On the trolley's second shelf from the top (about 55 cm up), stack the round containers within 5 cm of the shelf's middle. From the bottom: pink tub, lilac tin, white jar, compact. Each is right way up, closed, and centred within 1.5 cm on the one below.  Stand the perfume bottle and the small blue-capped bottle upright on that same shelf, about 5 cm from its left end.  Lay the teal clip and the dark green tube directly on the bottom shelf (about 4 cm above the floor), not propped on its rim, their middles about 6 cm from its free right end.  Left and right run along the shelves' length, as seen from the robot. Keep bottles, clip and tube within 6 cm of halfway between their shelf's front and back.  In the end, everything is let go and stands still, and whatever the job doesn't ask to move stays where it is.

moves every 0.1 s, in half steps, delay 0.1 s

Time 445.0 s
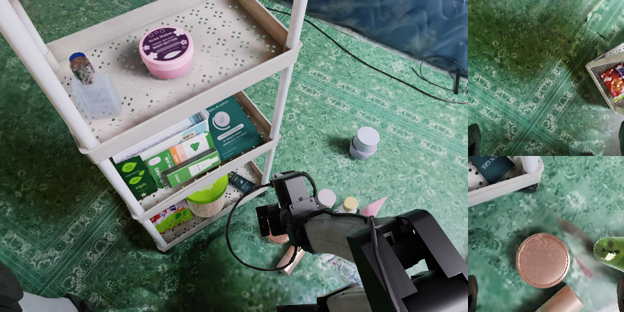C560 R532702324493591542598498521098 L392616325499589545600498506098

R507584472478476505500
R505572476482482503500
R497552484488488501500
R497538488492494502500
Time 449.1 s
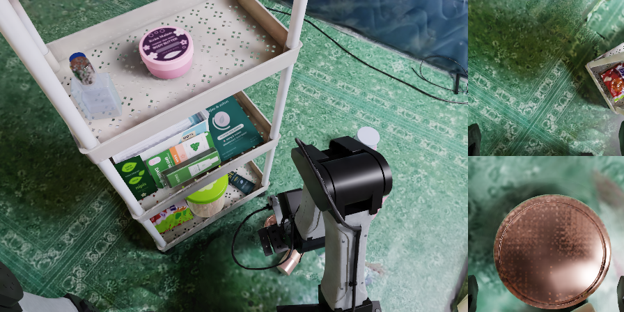C560 R533728319488595527594503533098 L392616325499589545600498506098

R493534528
R495518524
R497506522
R497498520
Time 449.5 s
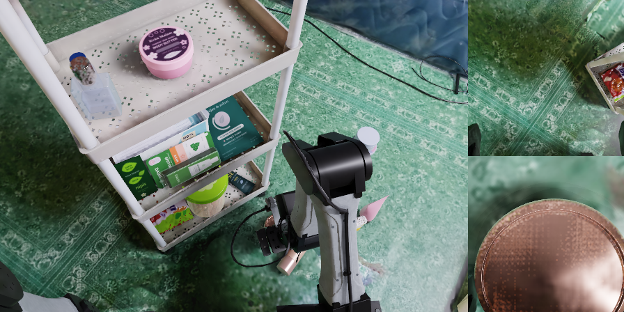C560 R533734320488596526594503533098 L392616325499589545600498506098

R497498520
R497498520
R497498520
R497498518
R497498518
R497498518
R497498518
R497498518
R497498516
R500500510
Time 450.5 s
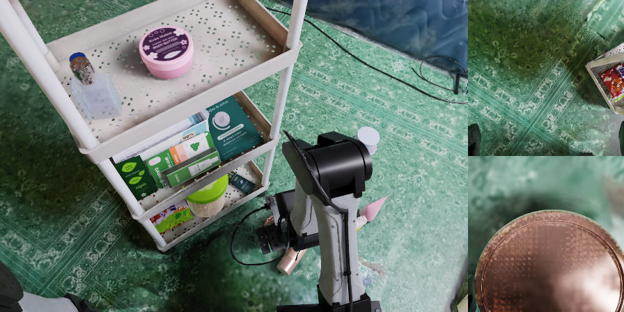C560 R532734322488595528595503533098 L392616325499589545600498506098

R502500504
hold
hold
R502500502500500498495
R502500502500500498495
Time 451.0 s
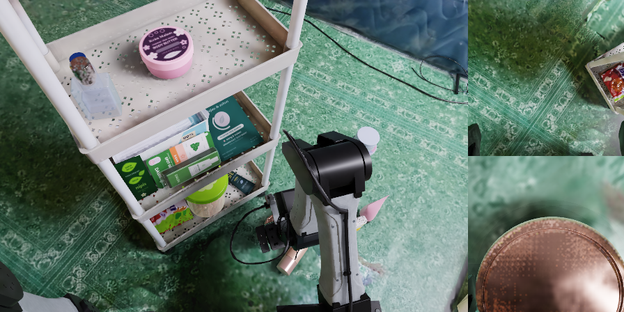C560 R532734323487595528595503532097 L392616325499589545600498506098

R500500502500500498492
R500500502500500500492
R500500500500500500492
R502500500500500500492
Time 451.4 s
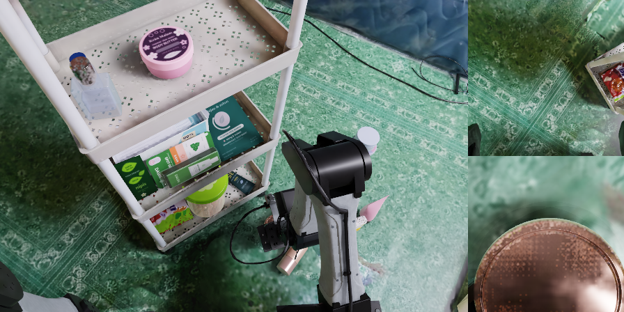C560 R532733323487595528595503533086 L392616325499589545600498506098

R502500500500500498492
R502500500500500498492
R502500500500500498495
R502500500500500500495
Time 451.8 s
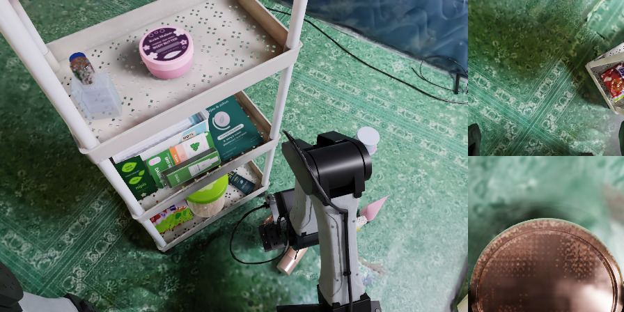C560 R532733323487595528595503533083 L392616325499589545600498506098

R499480512504502498506
R495460524508502498500
R490432532510502500500
R484410541514502501500
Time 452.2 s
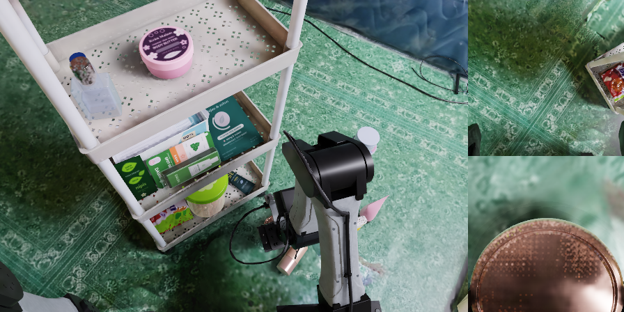C560 R532732322488596527595503532083 L392616325499589545600498506098

R487396523514506503500
R490392502512508505500
R500386496513514511500
R508384494513518515500
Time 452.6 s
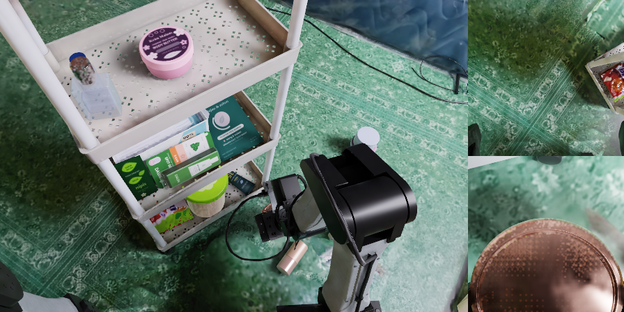C560 R529714324487594531595504530083 L392616325499589545600498506098

R519366521521524519500
R528348543529530521500
R547354566527532515500
R560362585525530511500
